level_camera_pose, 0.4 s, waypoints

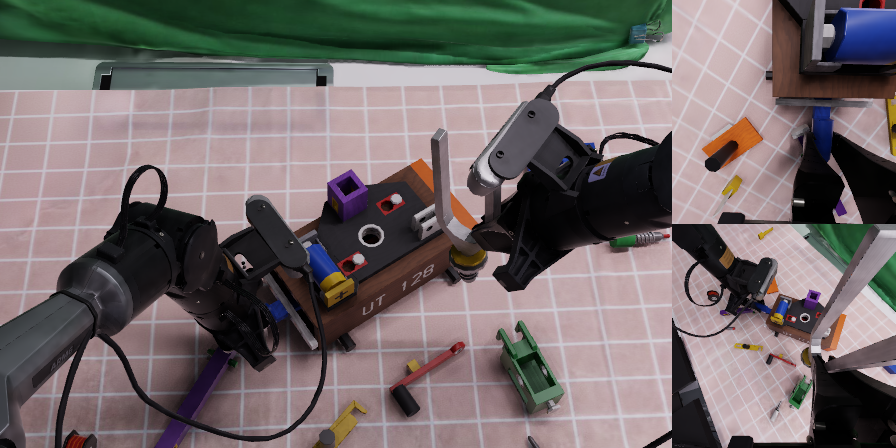R 132 652 365, -49 83 27, 55 6 83, 14. L -88 809 348, 21 97 13, 55 -1 -84, 21. Camera 861, 0 87 49, 100 0 0
R533663341451583527555506583014 L478702337521597513555499416021

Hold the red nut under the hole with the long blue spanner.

R533663341451583527555506583000 L478700337522597514556499417000
